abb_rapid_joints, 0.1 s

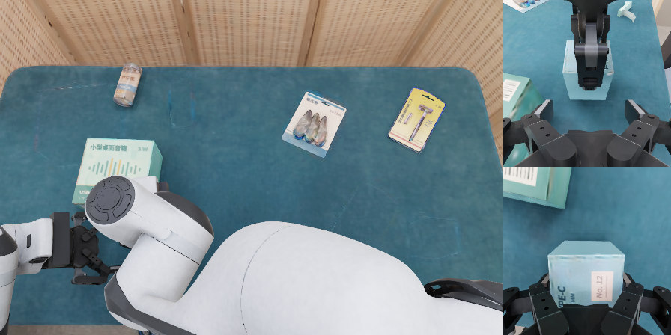R joints 17 26 34 -121 -23 141 7, 359 201 88, 1 0 -100, 27 -96 0, 67. L joints -14 -4 44 -159 -56 126 106, 337 283 107, 20 -70 -69, -96 -27 0, 85. Camera 243 8 859, 37 2 -93, 8 -100 1
T_ROB_R: MoveAbsJ [17.4,25.6,34.0,-121.4,-23.0,141.1,6.6], vmax, fine, tool0;
T_ROB_R: g_MoveTo 66.6;
T_ROB_L: MoveAbsJ [-14.5,-3.6,44.4,-158.7,-56.1,125.6,105.8], vmax, fine, tool0;
T_ROB_L: g_MoveTo 85.0;

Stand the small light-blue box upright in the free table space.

T_ROB_R: MoveAbsJ [16.9,26.2,34.5,-120.7,-22.6,140.4,6.2], vmax, fine, tool0;
T_ROB_R: g_MoveTo 26.7;
T_ROB_L: MoveAbsJ [-14.9,-2.4,44.6,-158.2,-56.7,125.2,106.4], vmax, fine, tool0;
